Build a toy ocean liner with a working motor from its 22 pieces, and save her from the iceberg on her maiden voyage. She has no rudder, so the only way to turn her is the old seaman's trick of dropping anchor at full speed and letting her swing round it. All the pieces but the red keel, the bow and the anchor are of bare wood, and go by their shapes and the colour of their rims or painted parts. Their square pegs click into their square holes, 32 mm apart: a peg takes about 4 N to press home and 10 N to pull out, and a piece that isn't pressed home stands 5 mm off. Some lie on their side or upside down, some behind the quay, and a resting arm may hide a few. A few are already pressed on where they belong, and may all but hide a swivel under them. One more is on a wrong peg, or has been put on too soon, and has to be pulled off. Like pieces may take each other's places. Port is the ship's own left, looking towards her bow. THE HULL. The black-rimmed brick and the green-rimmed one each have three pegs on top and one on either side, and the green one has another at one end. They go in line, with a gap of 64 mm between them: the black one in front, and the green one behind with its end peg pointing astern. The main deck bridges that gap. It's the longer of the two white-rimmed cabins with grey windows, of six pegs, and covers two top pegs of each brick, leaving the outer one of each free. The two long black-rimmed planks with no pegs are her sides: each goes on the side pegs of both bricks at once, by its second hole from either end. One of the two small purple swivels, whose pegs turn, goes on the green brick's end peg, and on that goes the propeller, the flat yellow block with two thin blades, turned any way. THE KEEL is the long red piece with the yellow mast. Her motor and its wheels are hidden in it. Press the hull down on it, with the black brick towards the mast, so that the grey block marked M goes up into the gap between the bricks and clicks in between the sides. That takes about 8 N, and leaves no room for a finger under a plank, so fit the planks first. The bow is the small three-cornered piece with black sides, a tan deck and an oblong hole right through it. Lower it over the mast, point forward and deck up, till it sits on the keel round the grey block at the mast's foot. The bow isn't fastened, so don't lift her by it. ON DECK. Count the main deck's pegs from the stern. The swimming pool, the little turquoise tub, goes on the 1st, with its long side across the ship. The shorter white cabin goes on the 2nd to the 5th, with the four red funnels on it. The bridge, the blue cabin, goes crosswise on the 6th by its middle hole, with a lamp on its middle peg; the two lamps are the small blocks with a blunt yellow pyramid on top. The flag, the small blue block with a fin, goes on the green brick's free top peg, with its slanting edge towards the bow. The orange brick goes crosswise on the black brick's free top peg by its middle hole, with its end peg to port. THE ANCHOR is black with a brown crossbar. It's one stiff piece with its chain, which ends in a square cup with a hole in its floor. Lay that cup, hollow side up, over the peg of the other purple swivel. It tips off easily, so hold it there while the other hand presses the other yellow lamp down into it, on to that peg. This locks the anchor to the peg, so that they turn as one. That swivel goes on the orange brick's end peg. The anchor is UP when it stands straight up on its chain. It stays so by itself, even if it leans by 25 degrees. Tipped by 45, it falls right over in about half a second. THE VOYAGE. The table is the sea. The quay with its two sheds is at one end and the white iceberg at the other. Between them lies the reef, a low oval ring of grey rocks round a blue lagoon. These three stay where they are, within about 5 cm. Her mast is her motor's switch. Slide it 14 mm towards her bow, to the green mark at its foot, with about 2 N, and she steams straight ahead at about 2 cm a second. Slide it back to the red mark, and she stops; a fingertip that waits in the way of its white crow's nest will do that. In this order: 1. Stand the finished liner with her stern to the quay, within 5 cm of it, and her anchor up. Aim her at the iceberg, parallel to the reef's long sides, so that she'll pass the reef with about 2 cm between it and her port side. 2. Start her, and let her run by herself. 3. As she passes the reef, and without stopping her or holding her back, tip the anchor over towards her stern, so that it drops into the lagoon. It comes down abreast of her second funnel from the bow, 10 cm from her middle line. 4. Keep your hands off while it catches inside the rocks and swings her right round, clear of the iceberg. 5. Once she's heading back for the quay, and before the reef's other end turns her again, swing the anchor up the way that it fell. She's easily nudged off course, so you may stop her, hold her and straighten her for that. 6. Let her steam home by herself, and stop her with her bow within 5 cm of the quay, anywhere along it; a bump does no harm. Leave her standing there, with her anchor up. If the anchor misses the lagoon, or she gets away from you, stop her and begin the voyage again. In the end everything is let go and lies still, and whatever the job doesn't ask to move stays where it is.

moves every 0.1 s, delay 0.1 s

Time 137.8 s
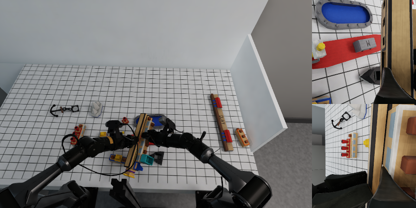C557 R495702335426555538558581495031 L485701334560567543579444475031

R499484505504502503490 L492515489494503505490
R501488504503501502490 L493513491495502505490
R501491504503501501490 L494510493496501504490
R502494504 L494508495496501503490
R502496504502501500490 L494506496497501503490
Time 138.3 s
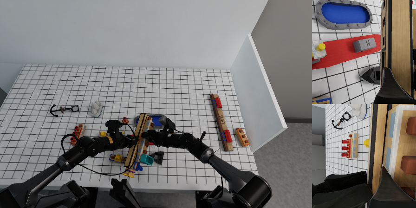C557 R495702336426555538558582495031 L485700334561567543579444475031

R503499504 L495504497498500502490
R504501503501501499490 L495502499
R504503503 L495499500499500501490
R504504503 L495499500
R504504503 L495499500
R505504503 L495501500
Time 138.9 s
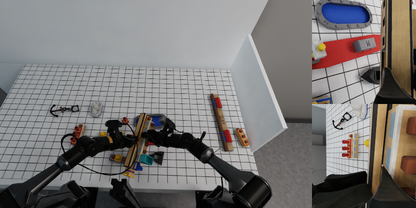C557 R495701336425554538557582495031 L484700334561567542579444475031

R505504503 L495501499
R505504503 L495501499
R505504503 L495501499
R505504503 L495501499
R505504503 L495501499
R505504503 L495501499
R505504503 L496501500
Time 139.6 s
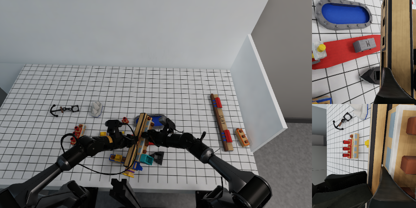C557 R495701336425554538557582495031 L484700334561567542579444475031

R505505503 L496501500
R505504503 L496501500
R505504503 L496501500
R505504502 L496501500
R505504503 L496501500500499501526
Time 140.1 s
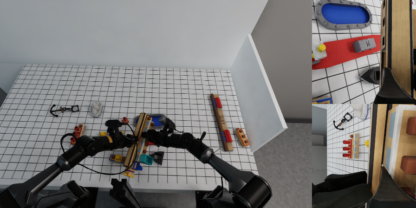C557 R495701336425554538557582495031 L484700334561567542579444475031

R505504503 L496501500500499501526
R504504501 L497500500500499501517
R499503496 L499497500
R497502494 L500497499
R497502494 L501496499
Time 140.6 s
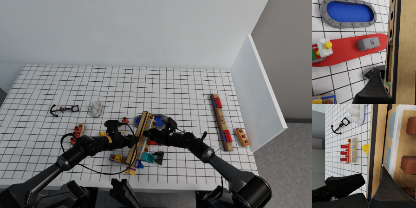C557 R497702338427555541558581495031 L483701334559569542581446477056

R497501495 L501496499
R497501495 L501496500
R497501494 L501496500
R497501494 L495490495
R497501494 L488483490
R497501494 L483477486
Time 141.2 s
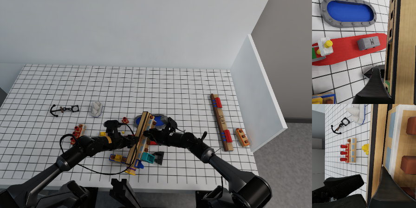C557 R497702338427555541558581495031 L481700333559569542581445477056

R497502495 L481474486
R497501495 L485475488
R497501495 L488478490
R497501492501495497490 L487487496503501503500
R498501489504491495490 L485494501504501506500
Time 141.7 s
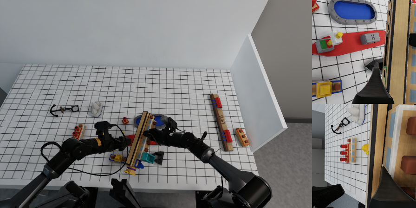C557 R497702338427555541559581496031 L474694328558570542581446478056

R498500486507486493490 L476501507505501512500
R497499483509482492490 L468504510505500516500
R497499483510480491490 L462506510505499519500
R498499485511479490490 L459506510505498520500
R498499489508485493490 L471502507504499514500
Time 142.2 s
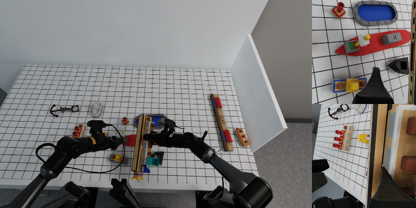C557 R498703334426559533566573518031 L461698332541579545591465478056

R498500490508485492490 L471501507504499513500
R499501490508484491490 L469502507503499514500
R499502490510481490490 L468503508503498515500
R499504490510479489490 L469504508503498515500
R499506492510479488490 L479505509502499511500
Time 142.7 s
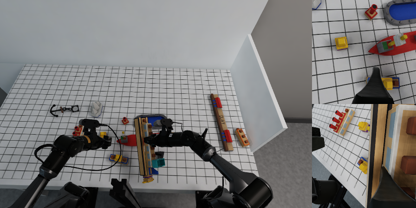C557 R498702331427564525568560542031 L448702335523584549597485481056

R500508494509479487490 L487507508501500507500
R500510495509479486490 L494505505501501504500
R501511496509479486490 L498503504
R501512498508479486490 L501500504
R501512499508479486490 L502499504
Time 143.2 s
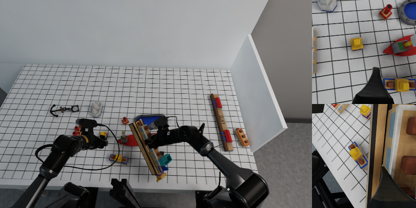C557 R499703331434573516562541567031 L444703335517585549598491482056

R501512500508479486490 L502498505
R501512502508479485490 L502498505
R501513504507479485490 L502498504
R501514505507479485490 L502498504
R501515506507479484490 L502498504
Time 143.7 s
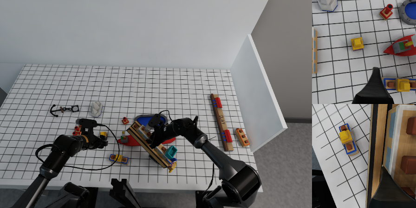C557 R500706335444583510547522585031 L444703335517585549598491482056

R500515507507479484490 L502498504
R500516510507479484490 L503498504
R500517512506480483490 L503498504
R500518513506480483490 L502498504
R500519514506480482490 L502499504
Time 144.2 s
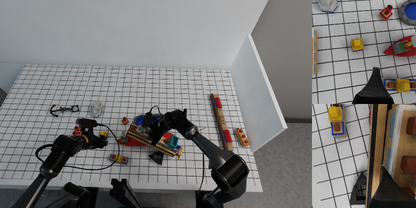C557 R500710341460591507526505596031 L444703336517585550598491482056

R499520515505481482490 L502499503
R498520514504482484490 L502499503
R499518510503486486490 L501499503
R499516506502488488490 L501499503
R499514504501491490490 L502499503
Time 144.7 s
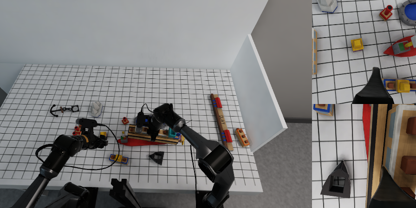C557 R499715348475597506506495600031 L444703336517585550598491482056

R499513502501492491490 L502499503
R500513502500493492490 L502499503
R501511499500494493490 L502499503
R502511498499494493490 L502499503
R502512497499495493490 L502499503
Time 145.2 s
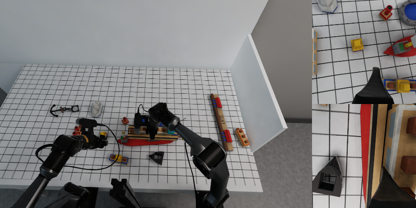C557 R499718351480598506500493600031 L444703336517585550598491482056

R502513497498495493490 L502499503
R502511496498496494490 L502499503
R502508495499497495490 L501499503
R502506495499497496490 L501499503
R502505495499497496490 L502499503
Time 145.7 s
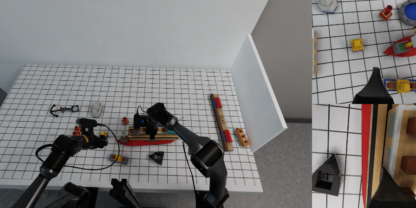C557 R498720351483598505497494600031 L444703336517585550598491481056

R502505496499498496490 L502499503
R502505496499498496490 L502499503
R502505495499498497490 L502499503
R502505495499498497490 L502499503
R502505495499498497490 L502499503
R502505495499498497490 L502499503
R502505495499498496490 L502499503
R502505495498498496490 L501499503
R502505496498498497490 L501499503
R502505496499499497490 L502499503
R502504497 L502499503
R501504497 L502499503
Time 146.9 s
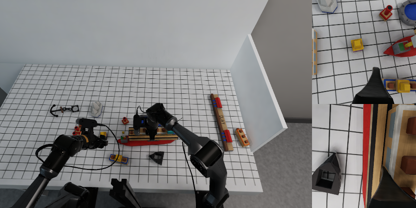C557 R499720350485599505496494600031 L444703336517585550598491481056

R501504497 L502499503
R502504497 L502499502
R502504497 L502499503
R502504497 L502499503
R501504497 L502499503
R502504497 L502499503
R502504498 L502499503
R502504498 L502499503
R502504498 L502499503
R502507497498499498490 L502499503
R502510497497498497490 L502499503
R502510497497498497490 L501499502
R502510497497498497490 L501499502
R501508497497498498490 L501499502
